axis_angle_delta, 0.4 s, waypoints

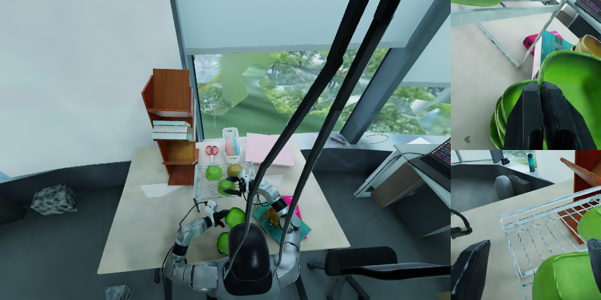R 370 43 234, 23 97 -13, 95 -25 -17, 69. L 276 43 153, 51 -81 -28, -66 -58 47, 2. Camera -115 66 1021, 67 -3 -74, -6 -100 -1

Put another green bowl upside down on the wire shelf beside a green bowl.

right position: -8.5 -2.6 5.8; rotation: 0.96 0.23 -0.18 28.0; gripper: 6.9
left position: -0.3 3.5 7.0; rotation: -0.91 -0.38 -0.16 25.7; gripper: 0.0
